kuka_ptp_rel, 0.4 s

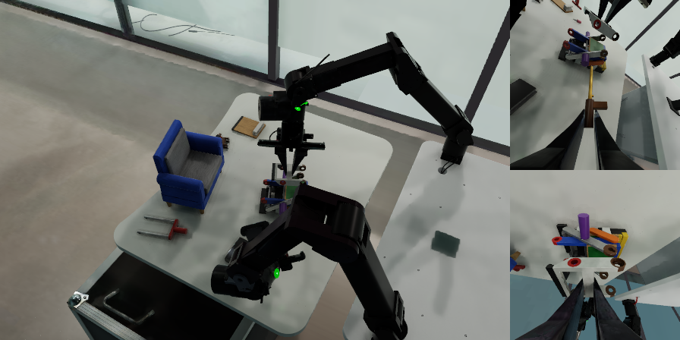R joints 32 134 116 -67 -21 100, 362 17 122, -15 33 -93, -91 -41 0, 14. L joints 13 115 54 -44 60 74, 287 213 75, 5 -87 -49, -81 -32 50, 14. Camera 58 757 1024, 32 -58 -75, -88 -48 0

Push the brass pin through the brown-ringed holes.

R: PTP_REL {A1 0.43, A2 0.19, A3 0.13, A4 0.31, A5 0.26, A6 0.95}
R: GRIP(0.0)
L: PTP_REL {A1 -2.75, A2 -2.73, A3 -4.90, A4 6.83, A5 1.22, A6 -8.05}
L: GRIP(0.0)
